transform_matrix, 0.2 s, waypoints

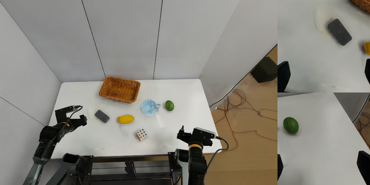R 111 -344 251, 80 -28 -52, -29 -95 6, 100. L 182 284 260, 55 -2 -84, 25 -95 18, 100. Camera -132 -49 1020, 54 -2 -84, -4 -100 -1
right matrix: 0.518 -0.293 0.803 0.111 -0.104 -0.954 -0.281 -0.344 0.849 0.063 -0.525 0.251; gripper: 0.100
left matrix: 0.799 0.245 0.549 0.182 0.303 -0.953 -0.015 0.284 0.520 0.178 -0.835 0.260; gripper: 0.100

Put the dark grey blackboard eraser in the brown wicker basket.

left matrix: 0.754 0.612 0.239 0.279 0.614 -0.786 0.076 0.231 0.234 0.089 -0.968 0.192
